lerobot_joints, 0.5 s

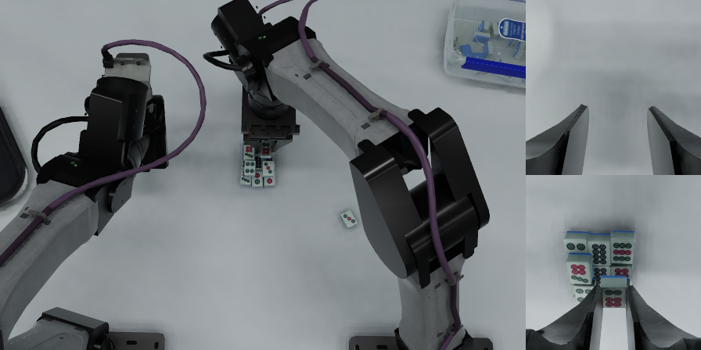R joints 33 117 89 -56 2 33, 312 -9 48, 12 4 -99, 0 -100 -4, 16. L joints -15 74 36 -10 -12 -11, 308 174 65, 68 2 -73, 1 -100 -2, 40. Camera -10 -15 860, 32 1 -95, 2 -100 -1
{"right_j1.pos": 33.1, "right_j2.pos": 116.6, "right_j3.pos": 89.1, "right_j4.pos": -55.6, "right_j5.pos": 1.8, "right_j6.pos": 33.2, "right_grip.pos": 18, "left_j1.pos": -15.3, "left_j2.pos": 73.8, "left_j3.pos": 35.7, "left_j4.pos": -10.1, "left_j5.pos": -11.8, "left_j6.pos": -11.2, "left_grip.pos": 46}

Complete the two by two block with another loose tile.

{"right_j1.pos": 33.4, "right_j2.pos": 116.9, "right_j3.pos": 89.1, "right_j4.pos": -54.5, "right_j5.pos": 3.2, "right_j6.pos": 33.3, "right_grip.pos": 10, "left_j1.pos": -14.9, "left_j2.pos": 73.4, "left_j3.pos": 35.5, "left_j4.pos": -9.4, "left_j5.pos": -10.2, "left_j6.pos": -10.7, "left_grip.pos": 46}
